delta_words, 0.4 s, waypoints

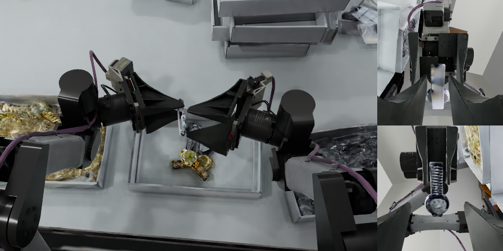R 12 699 331, -93 7 36, -1 97 -24, 72. L -24 706 361, 94 10 32, 2 -97 24, 28. Camera 861, 0 91 42, 100 0 0

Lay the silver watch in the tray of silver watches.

R left 14 down 2 away 4 cw 1 open 1 L tipaway 0 close 5
